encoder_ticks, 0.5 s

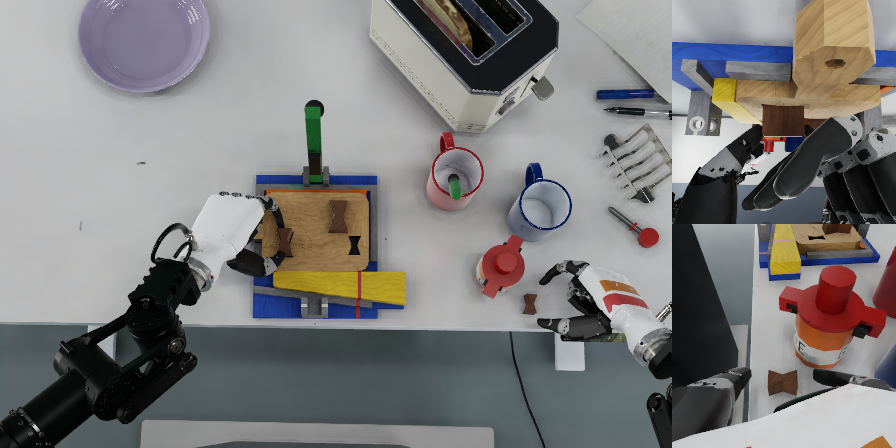R joints 4 -48 53 74 -82 10 14, 342 -315 52, 6 84 -54, 100 -7 0, 45, tips -51 100 197, -57 164 213, -54 106 159, -75 108 152, -95 111 146. L joints -26 12 -36 -78 111 0 24, 416 46 55, 1 -82 -58, 100 3 -4, 33, tips 34 109 189, 38 175 197, 42 129 142, 58 138 132, 77 145 123. Camera 166 -37 1260, 22 1 -97, 3 -100 0
2099,1498,2654,2890,1119,2161,2212,45,-51,100,197,-57,164,213,-54,106,159,-75,108,152,-95,111,146,1747,2182,1643,1165,3309,2049,2316,33,34,109,189,38,175,197,42,129,142,58,138,132,77,145,123

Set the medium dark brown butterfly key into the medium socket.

2099,1498,2654,2890,1119,2161,2212,42,-51,100,197,-57,164,213,-54,106,159,-75,108,152,-95,111,146,1749,2173,1647,1189,3313,2058,2301,0,34,109,189,38,175,197,42,129,142,58,138,132,77,145,123
